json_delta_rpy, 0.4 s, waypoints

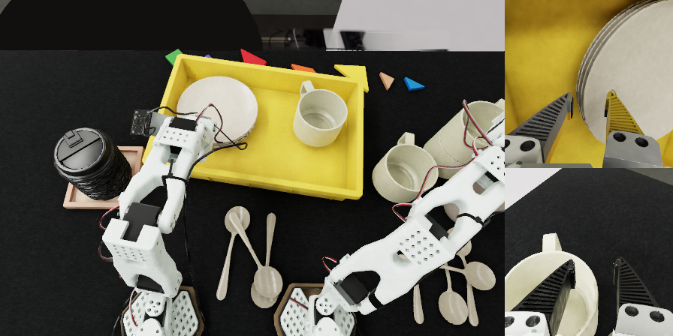R 229 -424 167, 55 -68 -48, -78 -62 -2, 23. L 279 61 58, 38 -7 -92, 91 -18 38, 22. Camera -14 -1 559, 42 -3 -91, -1 -100 3

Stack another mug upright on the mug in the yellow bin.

{"right": {"position": {"x": -2.5, "y": -2.3, "z": -19.2}, "rotation": {"roll": 2.1, "pitch": 1.7, "yaw": -0.4}, "grip": 0.22}, "left": {"position": {"x": -9.1, "y": 3.2, "z": 23.1}, "rotation": {"roll": 0.0, "pitch": 0.1, "yaw": 0.0}}}
